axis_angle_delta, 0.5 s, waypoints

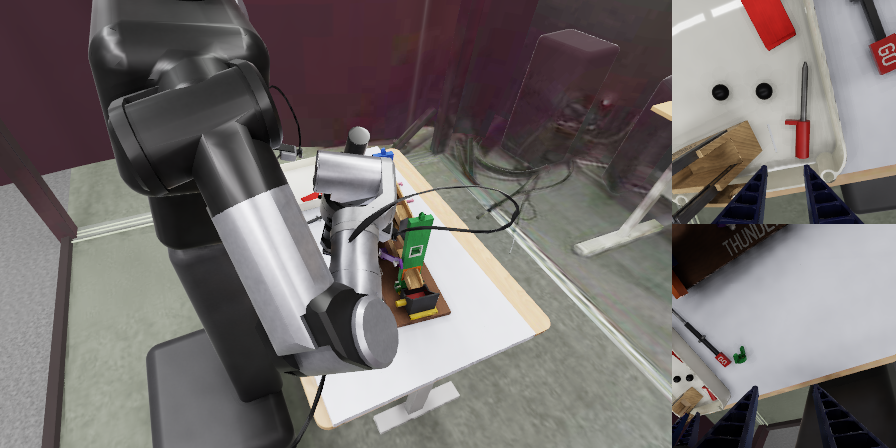R 187 -80 171, 6 33 -94, -54 -78 -31, 43. L 125 253 82, 21 7 -97, -27 -95 -13, 29. Camera -19 -605 821, 26 64 -72, 92 -38 0

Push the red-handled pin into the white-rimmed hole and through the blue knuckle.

left position: -2.1 -1.1 -1.5; rotation: 0.51 0.07 -0.86 2.8; gripper: 2.9
